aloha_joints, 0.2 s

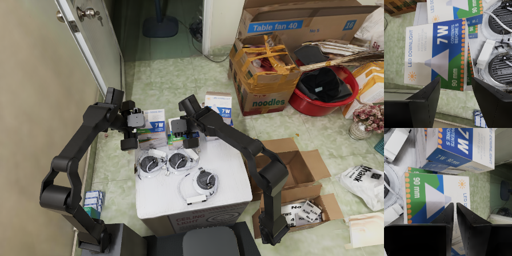R joints 35 111 90 -29 -3 -65, 419 -4 137, 49 41 -77, 82 7 56, 4. L joints -13 99 87 -53 15 73, 392 174 167, 34 -34 -88, -94 -7 -33, 40. Camera -120 -27 929, 55 -2 -83, -5 -100 -1
[-0.232, 1.726, 1.520, -0.929, 0.256, 1.274, 0.47, 0.615, 1.943, 1.563, -0.500, -0.051, -1.134, 0.05]

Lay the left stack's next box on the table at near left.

[-0.106, 1.852, 1.670, -1.061, 0.327, 1.408, 0.58, 0.670, 2.044, 1.734, -0.575, -0.003, -1.068, 0.00]
